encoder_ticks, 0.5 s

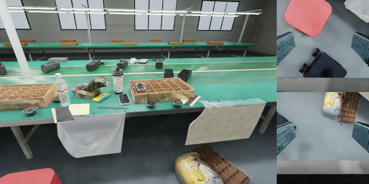R joints 52 -3 -109 102 123 -19, 350 -496 197, 30 2 -95, 60 -78 18, 84. L joints -55 -2 -109 77 -126 118, 346 495 194, 28 1 -96, 63 -76 18, 84. Torso joints 0. Base. Camera 98 0 495, 90 0 -43, 0 -100 1
2641,2013,811,3206,3443,1829,84,1428,2030,806,2928,612,3388,84,0,0,0,2048

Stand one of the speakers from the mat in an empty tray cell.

2641,2013,811,3206,3443,1829,84,1428,2030,806,2928,612,3388,84,0,24,1,2036
